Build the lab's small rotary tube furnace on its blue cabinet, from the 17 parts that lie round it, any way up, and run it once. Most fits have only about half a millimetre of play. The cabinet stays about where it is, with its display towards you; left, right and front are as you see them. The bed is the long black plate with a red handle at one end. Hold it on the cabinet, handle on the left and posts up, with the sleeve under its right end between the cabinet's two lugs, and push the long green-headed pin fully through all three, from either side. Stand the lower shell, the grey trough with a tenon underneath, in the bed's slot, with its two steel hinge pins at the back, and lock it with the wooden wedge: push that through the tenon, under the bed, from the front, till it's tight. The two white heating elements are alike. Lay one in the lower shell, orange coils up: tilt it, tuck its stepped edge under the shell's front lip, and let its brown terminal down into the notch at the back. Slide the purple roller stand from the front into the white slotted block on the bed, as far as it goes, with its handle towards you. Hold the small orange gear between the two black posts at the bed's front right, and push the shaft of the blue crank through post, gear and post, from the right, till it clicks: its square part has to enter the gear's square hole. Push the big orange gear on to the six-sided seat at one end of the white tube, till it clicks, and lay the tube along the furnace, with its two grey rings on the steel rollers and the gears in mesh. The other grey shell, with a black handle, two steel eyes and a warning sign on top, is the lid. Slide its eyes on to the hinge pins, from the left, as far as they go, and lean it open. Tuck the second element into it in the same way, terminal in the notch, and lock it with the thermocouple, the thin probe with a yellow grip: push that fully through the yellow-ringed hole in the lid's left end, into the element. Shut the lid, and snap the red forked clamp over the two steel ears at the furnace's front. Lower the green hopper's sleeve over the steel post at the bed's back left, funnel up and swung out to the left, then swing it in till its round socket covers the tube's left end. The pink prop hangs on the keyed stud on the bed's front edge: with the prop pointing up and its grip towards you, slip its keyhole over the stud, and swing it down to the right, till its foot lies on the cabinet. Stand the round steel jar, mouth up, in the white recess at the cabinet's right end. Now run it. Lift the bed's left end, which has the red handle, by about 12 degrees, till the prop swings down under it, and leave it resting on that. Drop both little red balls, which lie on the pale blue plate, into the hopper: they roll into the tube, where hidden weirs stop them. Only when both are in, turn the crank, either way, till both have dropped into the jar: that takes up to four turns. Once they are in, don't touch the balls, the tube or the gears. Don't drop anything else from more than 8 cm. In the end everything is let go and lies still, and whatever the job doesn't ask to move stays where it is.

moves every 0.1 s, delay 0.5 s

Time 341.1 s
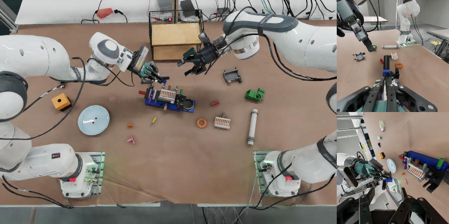C570 R512693372417548472553582481065e622601303 L490705366579554471467497406010e385599304

L522493517498496494490
L519494517498496494490
L516495517498495494490
L515495517498495495490
